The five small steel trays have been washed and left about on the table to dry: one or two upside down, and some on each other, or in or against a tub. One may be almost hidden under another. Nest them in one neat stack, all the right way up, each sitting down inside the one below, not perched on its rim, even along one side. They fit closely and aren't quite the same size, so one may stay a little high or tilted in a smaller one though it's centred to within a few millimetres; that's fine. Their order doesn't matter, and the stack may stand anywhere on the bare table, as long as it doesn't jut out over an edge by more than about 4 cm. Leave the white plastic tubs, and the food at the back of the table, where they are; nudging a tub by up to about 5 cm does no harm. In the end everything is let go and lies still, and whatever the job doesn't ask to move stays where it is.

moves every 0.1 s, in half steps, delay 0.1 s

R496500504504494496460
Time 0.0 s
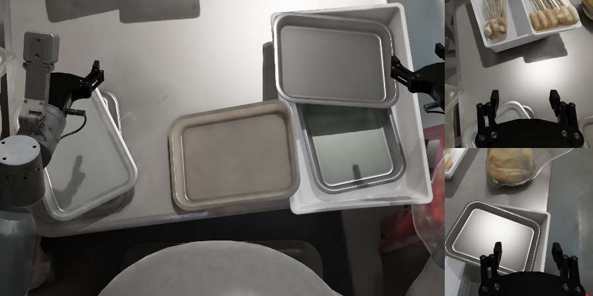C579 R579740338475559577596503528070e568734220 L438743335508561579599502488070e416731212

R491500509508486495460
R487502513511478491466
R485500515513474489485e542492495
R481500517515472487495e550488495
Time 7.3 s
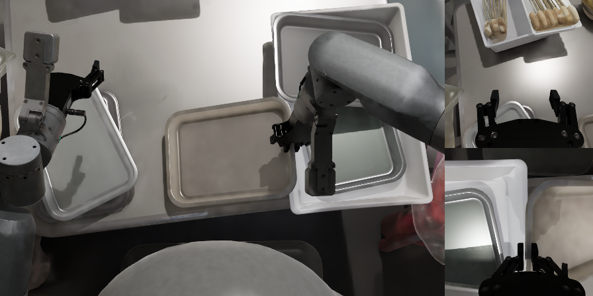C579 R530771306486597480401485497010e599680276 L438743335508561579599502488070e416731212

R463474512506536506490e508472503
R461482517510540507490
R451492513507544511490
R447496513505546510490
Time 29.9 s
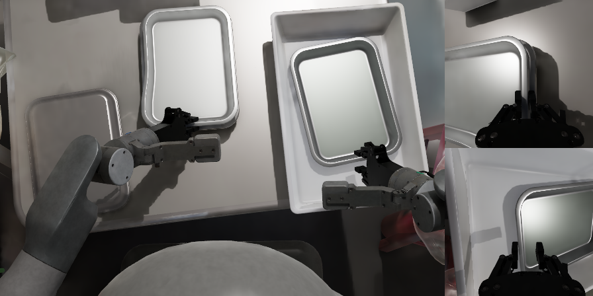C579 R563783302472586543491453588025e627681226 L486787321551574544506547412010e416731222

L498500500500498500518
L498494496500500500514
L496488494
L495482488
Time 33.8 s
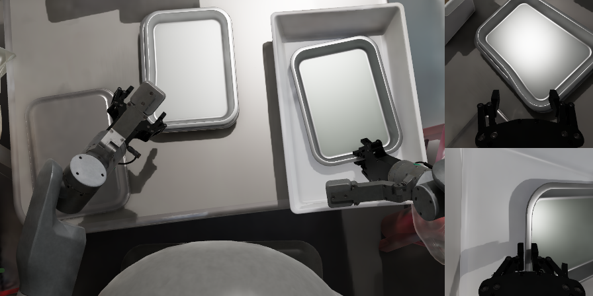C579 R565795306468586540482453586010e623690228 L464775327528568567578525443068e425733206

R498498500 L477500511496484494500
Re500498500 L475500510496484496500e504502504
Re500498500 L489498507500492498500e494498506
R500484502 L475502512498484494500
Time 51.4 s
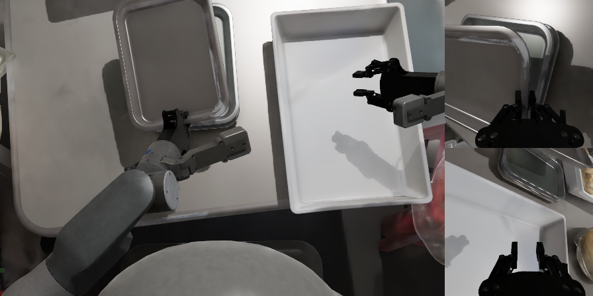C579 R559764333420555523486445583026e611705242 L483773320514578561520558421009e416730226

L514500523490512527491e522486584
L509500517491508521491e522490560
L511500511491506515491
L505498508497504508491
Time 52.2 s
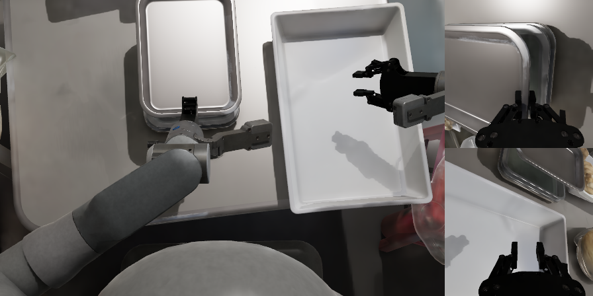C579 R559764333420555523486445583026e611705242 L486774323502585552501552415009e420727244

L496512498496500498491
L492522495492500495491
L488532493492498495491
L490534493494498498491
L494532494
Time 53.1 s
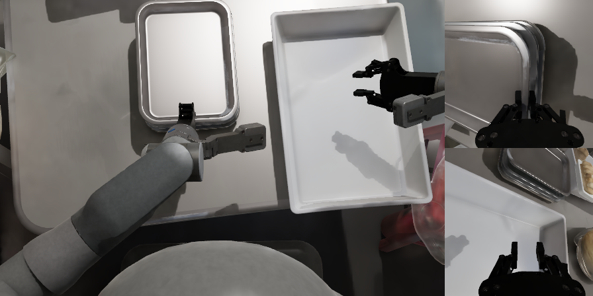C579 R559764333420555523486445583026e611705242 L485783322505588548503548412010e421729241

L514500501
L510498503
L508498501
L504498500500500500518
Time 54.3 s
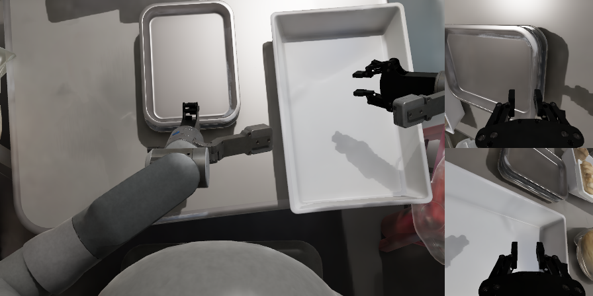C579 R559764333420555523486445583026e611705242 L487775321504586551503551414026e421728242

L485434479526502502500
L487446479522502501500
L489456483518502501500e497512450
L495478490510500501500e509516455
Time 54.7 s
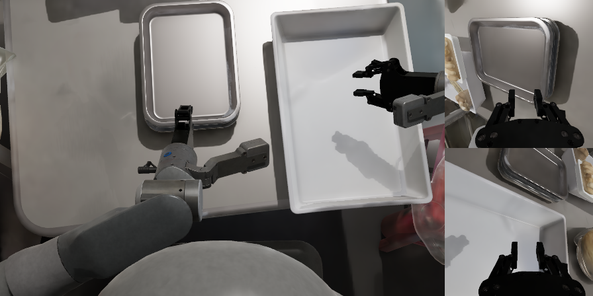C579 R559764333420555523486445583026e611705242 L484762317504577564503564423026e414727239

L501504484
L502504494
hold
hold
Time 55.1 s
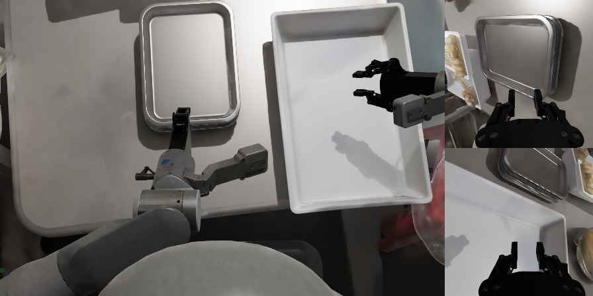C579 R559764333420555523486445583026e611705242 L484759316503574568502568426026e415729233

hold
hold
hold
hold
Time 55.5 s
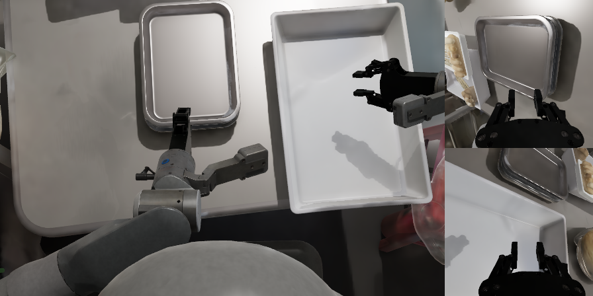C579 R559764333420555523486445583026e611705242 L484759316504574567502567426026e416729233

hold
hold
hold
hold
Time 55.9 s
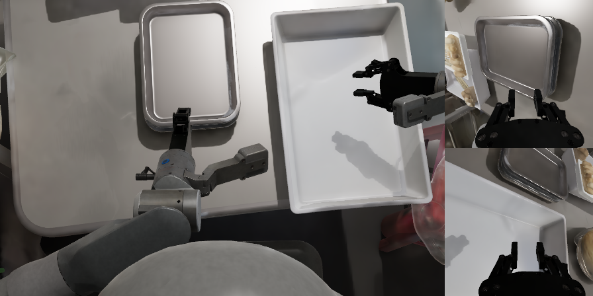C579 R559764333420555523486445583026e611705242 L484759316504574567502567426026e416729233

hold
hold
hold
hold
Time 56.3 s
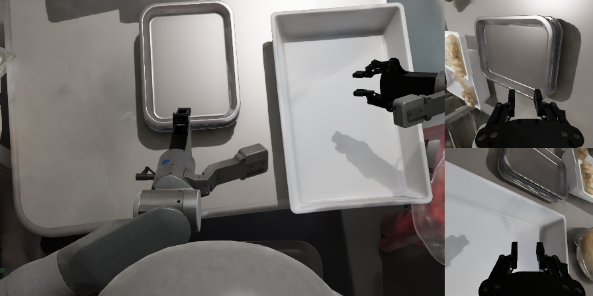C579 R559764333420555523486445583026e611705242 L484759316504574567502567426026e416729233

done
